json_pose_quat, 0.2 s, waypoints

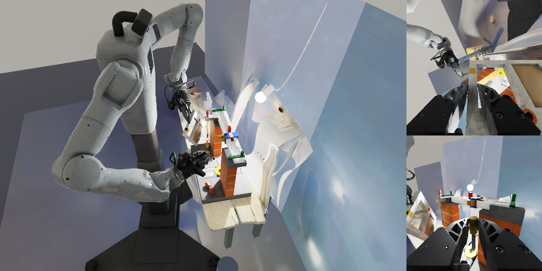R 280 -163 253, 71 70 -3, 70 -71 -1, 16. L 198 39 267, 30 -86 -42, 26 49 -83, 18. Camera 272 -894 1058, -1 73 -69, 100 1 0
{"right": {"position": [0.280, -0.163, 0.253], "rotation": [0.267, -0.666, -0.272, -0.641], "gripper": 0.016}, "left": {"position": [0.198, 0.039, 0.267], "rotation": [0.198, 0.038, 0.841, -0.503], "gripper": 0.018}}

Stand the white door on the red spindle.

{"right": {"gripper": 0.000}, "left": {"position": [0.205, 0.007, 0.267], "rotation": [0.203, -0.068, 0.802, -0.558], "gripper": 0.000}}
